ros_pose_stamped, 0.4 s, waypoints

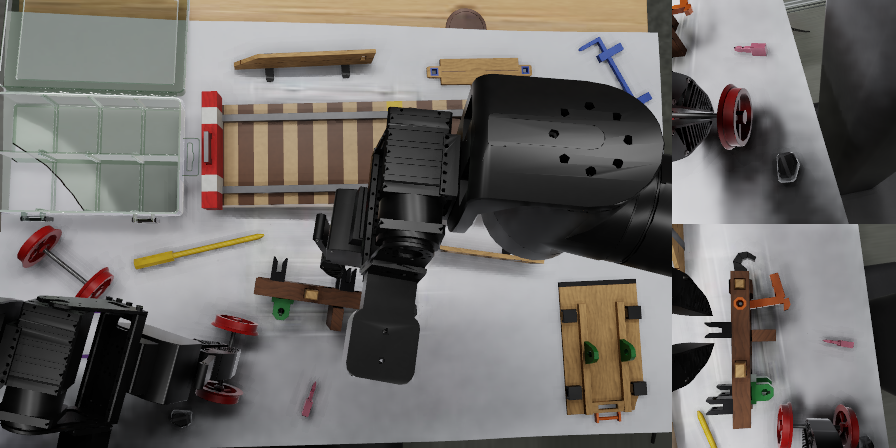R 291 -79 93, -23 3 -97, 16 99 0, 22. L 191 60 31, -12 -49 -86, 22 83 -51, 5. Camera 295 -1 699, 7 -10 -99, -1 -100 9
right_pose: {position: {x: 0.2914, y: -0.0785, z: 0.0930}, orientation: {x: -0.079, y: -0.990, z: -0.008, w: 0.119}}
right_gripper: {position: 0.0225}
left_pose: {position: {x: 0.1910, y: 0.0596, z: 0.0312}, orientation: {x: -0.125, y: -0.957, z: 0.260, w: 0.030}}
left_gripper: {position: 0.0050}

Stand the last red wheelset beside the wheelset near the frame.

right_pose: {position: {x: 0.2916, y: -0.0786, z: 0.0931}, orientation: {x: -0.079, y: -0.990, z: -0.008, w: 0.119}}
right_gripper: {position: 0.0232}
left_pose: {position: {x: 0.1901, y: 0.0592, z: 0.0310}, orientation: {x: -0.122, y: -0.957, z: 0.261, w: 0.029}}
left_gripper: {position: 0.0153}
